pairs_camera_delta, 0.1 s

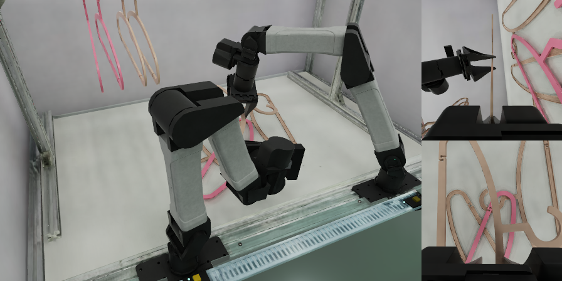R 88 -78 999, -7 52 85, 100 4 6, 36. L 58 0 856, -18 -50 85, -9 86 49, 3. Camera 629, 0 -82 -58

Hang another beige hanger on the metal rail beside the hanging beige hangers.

R: position x=-2 y=-2 z=-1 rotation rx=+0.0 ry=-0.2 rz=+0.4 grip=+10 | L: position x=-4 y=+2 z=-2 rotation rx=+0.1 ry=-1.0 rz=-0.3 grip=-3
